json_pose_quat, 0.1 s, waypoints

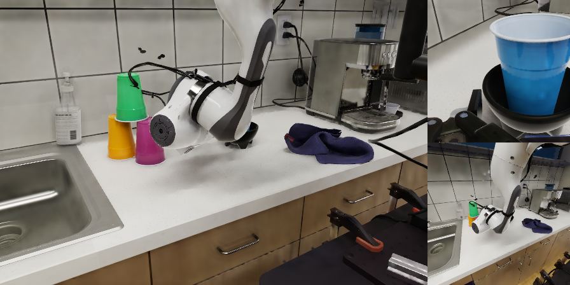R 660 20 86, 50 -84 -22, -86 -51 -4, 87. Camera -131 572 385, 79 -50 -35, -54 -84 0
{"arm": {"position": [0.660, 0.020, 0.086], "rotation": [0.297, 0.671, -0.396, 0.551], "gripper": 0.087}}

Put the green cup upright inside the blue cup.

{"arm": {"position": [0.629, 0.097, 0.118], "rotation": [0.231, 0.719, -0.308, 0.578]}}
